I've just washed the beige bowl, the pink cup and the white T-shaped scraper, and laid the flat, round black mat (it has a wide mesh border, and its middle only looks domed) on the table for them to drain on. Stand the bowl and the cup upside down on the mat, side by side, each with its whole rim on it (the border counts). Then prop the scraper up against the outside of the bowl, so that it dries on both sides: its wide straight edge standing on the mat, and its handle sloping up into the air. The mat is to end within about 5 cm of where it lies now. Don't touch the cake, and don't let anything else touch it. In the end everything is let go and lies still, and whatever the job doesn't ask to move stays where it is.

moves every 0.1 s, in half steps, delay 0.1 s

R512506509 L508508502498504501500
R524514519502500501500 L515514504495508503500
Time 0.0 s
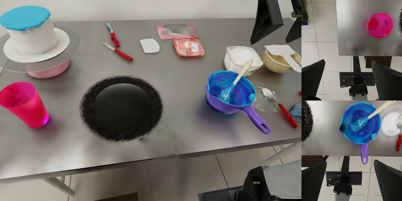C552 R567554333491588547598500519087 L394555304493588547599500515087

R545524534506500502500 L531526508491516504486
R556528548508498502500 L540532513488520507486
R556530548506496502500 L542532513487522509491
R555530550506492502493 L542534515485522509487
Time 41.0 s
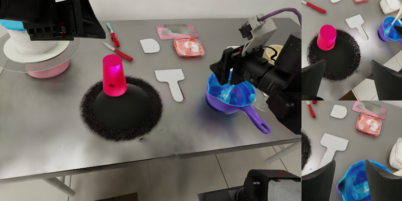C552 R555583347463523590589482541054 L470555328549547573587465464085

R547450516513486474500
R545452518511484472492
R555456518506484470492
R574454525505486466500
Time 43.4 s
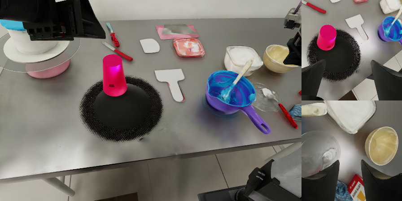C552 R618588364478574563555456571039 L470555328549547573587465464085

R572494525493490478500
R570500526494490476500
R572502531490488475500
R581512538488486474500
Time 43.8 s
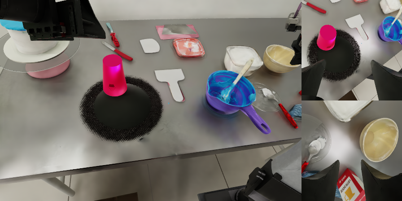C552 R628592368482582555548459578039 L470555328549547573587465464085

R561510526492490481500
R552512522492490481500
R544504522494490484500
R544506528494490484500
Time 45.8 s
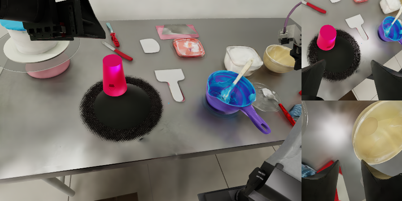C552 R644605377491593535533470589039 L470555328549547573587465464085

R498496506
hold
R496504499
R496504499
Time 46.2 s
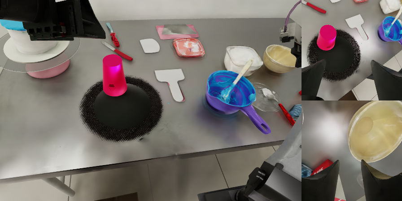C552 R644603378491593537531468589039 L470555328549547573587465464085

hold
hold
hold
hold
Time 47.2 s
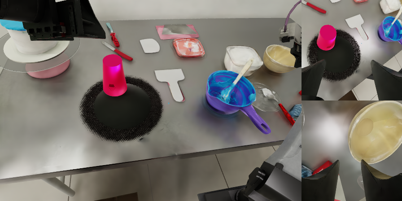C552 R644604378490592537531468589039 L470555328549547573587465464085

R483564518
R481556518
R482544512
R490524506
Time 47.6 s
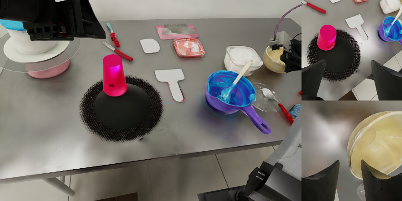C552 R643614382490592537529467590039 L470555328549547573587465464085

R495518497498506501500
R498516493498506501500
R496512493496504501500
R497504495
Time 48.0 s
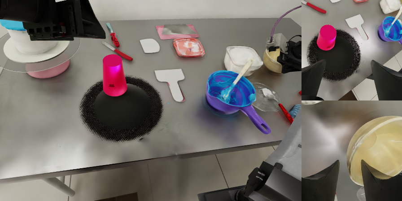C552 R642616383490592537530467590039 L470555328549547573587465464085

R497500495
R497500495498504499461
R499500496498504499461
R501492498501502498483
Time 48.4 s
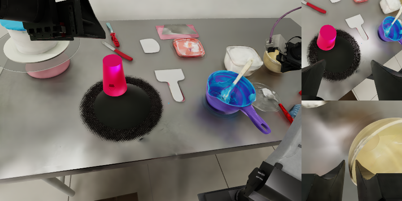C552 R642617383489592537531468590012 L470555328549547573587465464085

R503498490
R502496492
R502496492
R504486493
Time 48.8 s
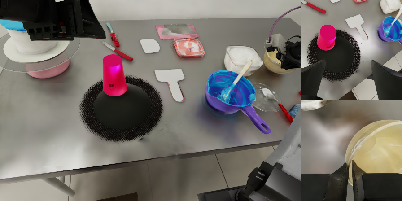C552 R642617383490592537531468589006 L470555328549547573587465464085

R503476497
R502446499505498497496
R501420504512496495496
R490388508527488492496
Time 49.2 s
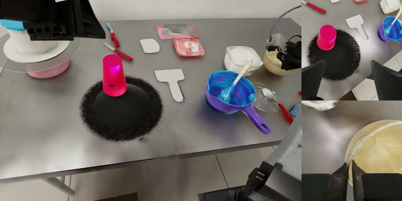C552 R640616380488594533532472591006 L470555328549547573587465464085

R477354509540482490496
R446336500550474490496
R422340496555468496496
R410380489545468501496
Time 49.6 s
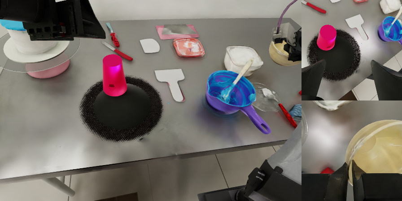C552 R636600378490588546526458587005 L470555328549547573587465464085

R407416490538470506496
R407438492533472507496
R432454501526476505496
R430450500526478505496
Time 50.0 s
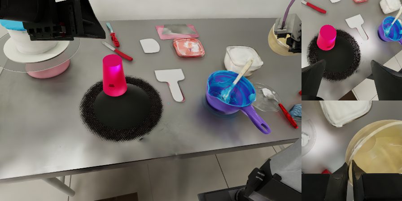C552 R623589374483580557519445582005 L470555328549547573587465464085

R426446499528478503496
R409444491530476506496
R430446500526480505496
R428450498525480507496
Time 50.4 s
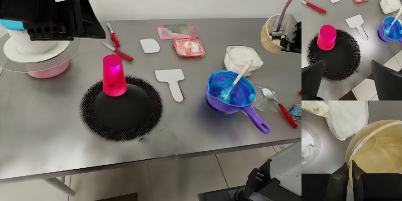C552 R613586371478575563514439578005 L470555328549547573587465464085

R423460494527480507496
R407462486526478511496
R427460493522482510496
R427460493522482510496
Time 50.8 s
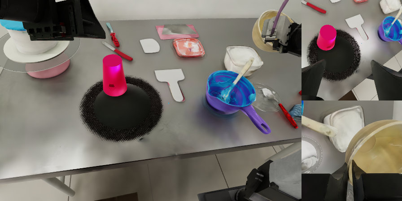C552 R602583368471568567510433573005 L470555328549547573587465464085

R422466490522482510496
R404470481522480512496
R426466491520484511496
R428468490518484511496
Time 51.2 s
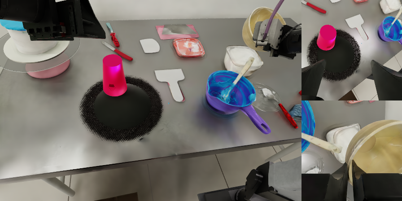C552 R591582364465562570508428569005 L470555328549547573587465464085

R422476488519484513496
R406480480519480515496
R427476487515484512496
R429476488515484512496
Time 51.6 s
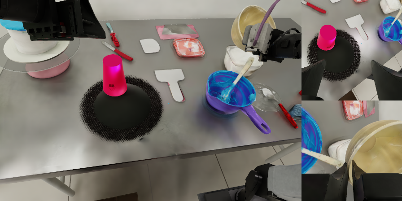C552 R580581361458556571507424564005 L470555328549547573587465464085

R423480486517484513496
R407486476517482515496
R430482484513484514496
R432484484511484515496
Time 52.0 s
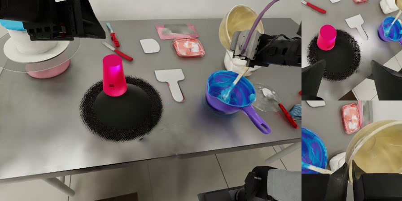C552 R569581358451549572506420559005 L470555328549547573587465464085

R426488483513484514496
R408492474512480516496
R432486482509486513496
R436488483509488513496
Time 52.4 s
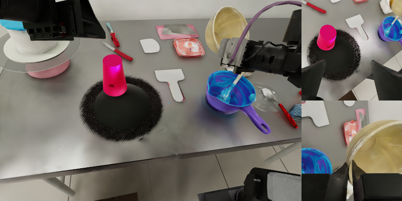C552 R557582354444543570507417556005 L470555328549547573587465464085

R430490482511486513496
R416496474513484514496
R442492483508490510496
R444494483505490512496
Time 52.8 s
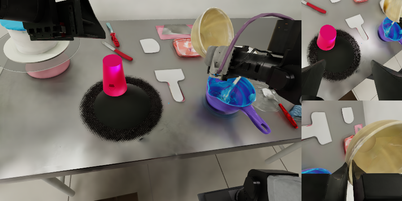C552 R546583350435536567507415552005 L470555328549547573587465464085

R438492486509490513496
R419496477511486513496
R444498483506492510496
R446498484505492512496
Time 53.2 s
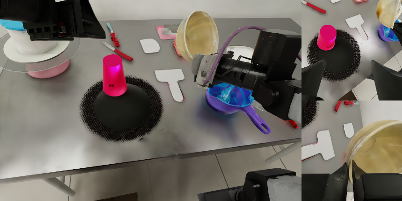C552 R534584346429530563508414550005 L470555328549547573587465464085

R439492486509492513496
R421496479509486515496
R446502486504492509496
R447506488501492511496
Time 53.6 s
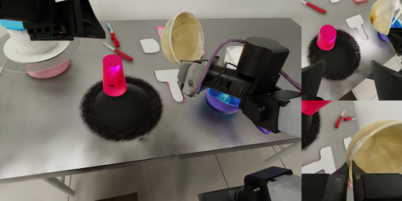C552 R523584342422522559511412546005 L470555328549547573587465464085

R439502486505492512496
R423502480507486514496
R448506486502492509496
R447504488501492511496
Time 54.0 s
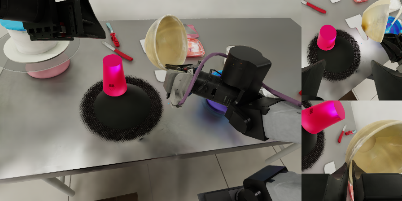C552 R512586338417515553513411545005 L470555328549547573587465464085

R437496488505490514496
R423498480506486516496
R446506486502490509496
R453504490500492508496
